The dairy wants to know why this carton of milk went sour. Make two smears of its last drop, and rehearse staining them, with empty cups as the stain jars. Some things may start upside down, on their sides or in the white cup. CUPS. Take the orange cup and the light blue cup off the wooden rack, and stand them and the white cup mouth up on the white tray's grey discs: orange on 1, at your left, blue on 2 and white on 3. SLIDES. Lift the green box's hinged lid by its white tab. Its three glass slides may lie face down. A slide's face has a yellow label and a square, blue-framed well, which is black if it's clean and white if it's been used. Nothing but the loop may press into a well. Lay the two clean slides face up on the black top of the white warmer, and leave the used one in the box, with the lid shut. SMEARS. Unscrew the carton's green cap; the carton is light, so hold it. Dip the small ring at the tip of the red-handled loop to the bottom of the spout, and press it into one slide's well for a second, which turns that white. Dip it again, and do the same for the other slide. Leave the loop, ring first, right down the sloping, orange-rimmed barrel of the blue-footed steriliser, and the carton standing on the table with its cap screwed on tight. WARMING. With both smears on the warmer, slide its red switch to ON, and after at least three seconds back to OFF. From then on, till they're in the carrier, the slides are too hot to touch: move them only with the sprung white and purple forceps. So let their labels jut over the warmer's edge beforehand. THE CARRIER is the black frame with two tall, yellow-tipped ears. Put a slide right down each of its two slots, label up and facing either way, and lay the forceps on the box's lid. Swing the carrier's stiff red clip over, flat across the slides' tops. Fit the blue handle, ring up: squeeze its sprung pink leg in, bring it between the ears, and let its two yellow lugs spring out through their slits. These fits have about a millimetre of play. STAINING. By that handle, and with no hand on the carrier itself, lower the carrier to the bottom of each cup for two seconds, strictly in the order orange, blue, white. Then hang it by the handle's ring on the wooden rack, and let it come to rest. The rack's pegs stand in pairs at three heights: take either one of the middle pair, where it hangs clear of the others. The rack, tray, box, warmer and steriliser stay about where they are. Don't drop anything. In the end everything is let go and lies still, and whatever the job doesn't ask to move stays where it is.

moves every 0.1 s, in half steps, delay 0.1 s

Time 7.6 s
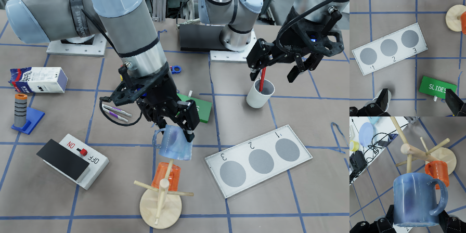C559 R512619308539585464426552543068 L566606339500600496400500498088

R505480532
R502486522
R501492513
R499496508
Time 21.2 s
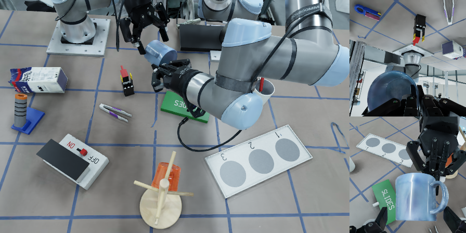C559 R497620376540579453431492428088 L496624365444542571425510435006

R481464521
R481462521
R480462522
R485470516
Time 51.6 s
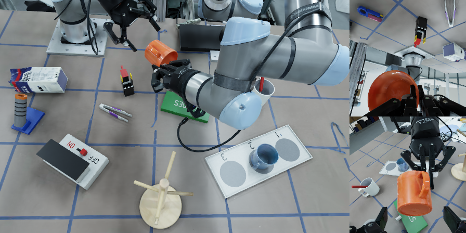C559 R492616379566562458432527432088 L496624364446544572424511436007

R491492507
R495496502
hold
hold
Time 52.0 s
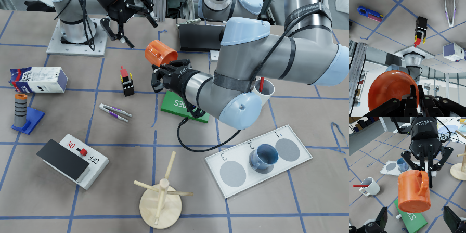C559 R490615380566562458432527432088 L496624364446544572424511436007

hold
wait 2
L510504497499500497494
L539512489493500486494
L583524475483498472494
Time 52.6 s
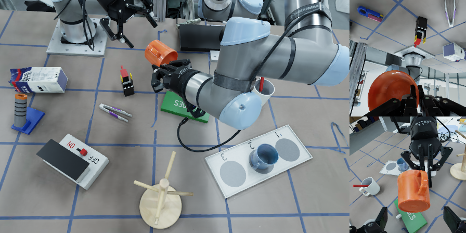C559 R490615380566562458432527432088 L497624364446544572424512436007

L636536455470494451494
L690542433458486432494
L739544407448476413494
L697534421456476427494
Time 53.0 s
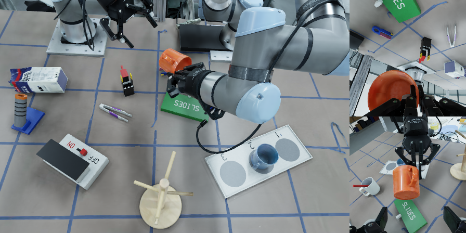C559 R490615380566562458432527432088 L514629359456564563429519432007

L725522404451466418494
L749506392445454411494
L702498412453460430494
L729480404447450423494
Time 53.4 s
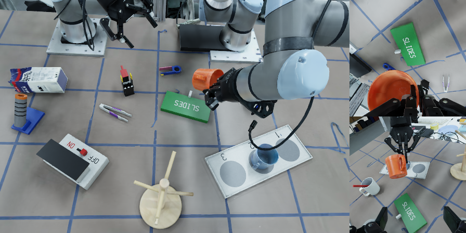C559 R490615380566562458432527432088 L541632347475587542448525418007

L740460405444442424494
L692462428455452439494
L694448433453448440494
L674444446456450448494
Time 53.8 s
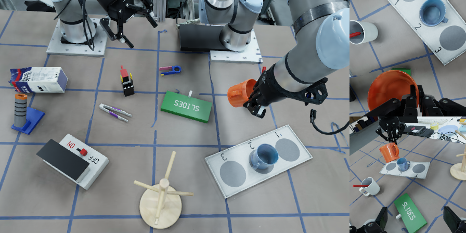C559 R490615380566562458432527432088 L564630338493597522470519407007

L644448458463458457494
L604460472473470470494
L564474485483480483494
L533484492491490490494
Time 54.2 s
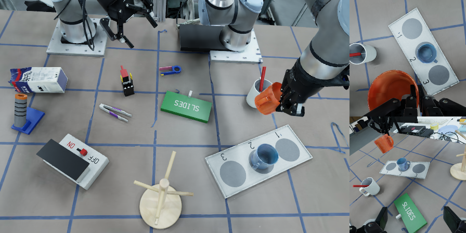C559 R490615380566562458432527432088 L582624332509599507489508401007

L517492496495494496494
L507494498
L504496500
hold
